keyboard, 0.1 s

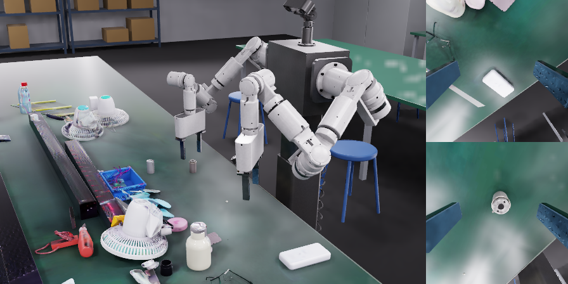R -94 789 2025, 1 100 1, 64 -1 77, 94. L 115 651 1379, 5 100 5, 34 -6 94, 94. Camera 880, 0 34 94, 100 0 0

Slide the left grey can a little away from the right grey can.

R> f3 s1 x23
